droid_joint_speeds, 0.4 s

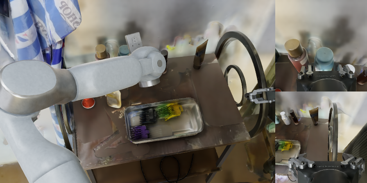R joints -105 -20 75 136 148 -28 57, 429 -226 227, 57 8 -82, 13 -99 -1, 102. L joints 145 61 -85 -89 -145 -5 -56, 689 153 115, 69 15 -71, 22 -98 1, 52. Camera -10 184 957, 55 -6 -84, -11 -99 0

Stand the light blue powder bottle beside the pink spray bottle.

[0.00, 0.00, 0.00, 0.00, 0.00, 0.00, 0.00, 0.00, 0.04, 0.02, 0.00, 0.06, 0.01, 0.01, 0.04, 0.60]
